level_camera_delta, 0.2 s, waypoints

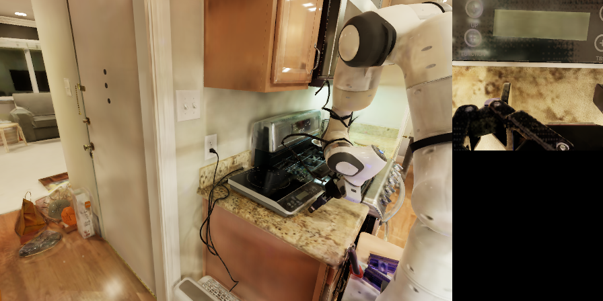R 388 522 807, -34 87 36, 72 0 69, 88. Camera 533, 1 33 94, 100 -3 0

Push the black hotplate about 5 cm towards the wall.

R499498499500500500501
